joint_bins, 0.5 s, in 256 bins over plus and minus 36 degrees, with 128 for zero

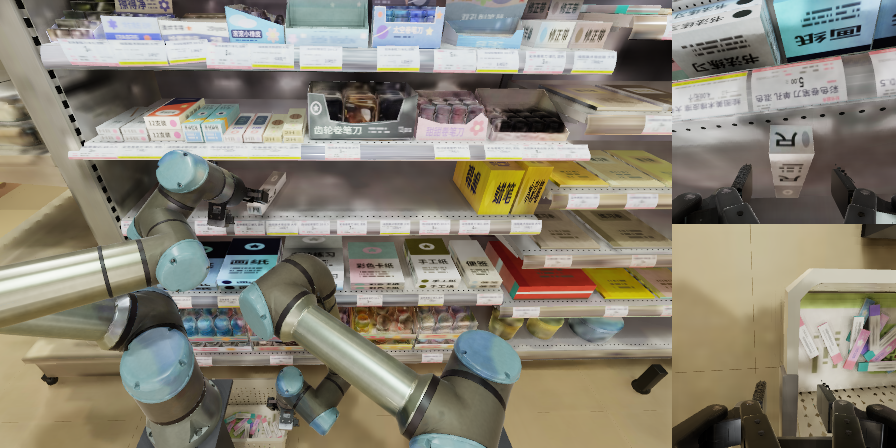R joints 143 -6 112 -209 -96 54, 196 134 160, 20 12 -97, 0 99 13, 44. L joints 34 -135 142 -141 -58 -30, 407 201 880, 76 -16 -62, 21 98 0, 66. Camera -342 -7 1316, 82 -3 -57, -2 -100 1

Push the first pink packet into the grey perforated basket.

129 115 142 128 128 129 132 128 128 128 128 128 128 192
